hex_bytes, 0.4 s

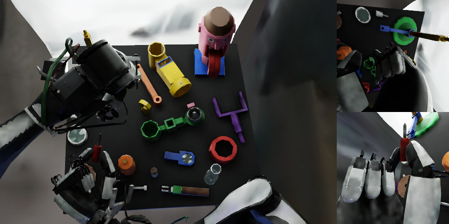R -160 759 202, 16 39 91, 97 10 -22, 14, tips 43 86 59, 44 47 64, 24 70 -1, 38 69 -17, 50 68 -32. L -135 703 291, -16 84 -51, 12 53 84, 31, tips 23 -95 76, 22 -37 78, 20 -72 15, 37 -71 4, 53 -69 -8. Camera 854, 0 93 37, 100 0 0

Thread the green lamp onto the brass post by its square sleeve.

8A59D063C93657F617FFF8008008008008008008008008008008008008008008007A77EF8565FA5B172F8557FE7DE8087FE822808800800800800800800800800800
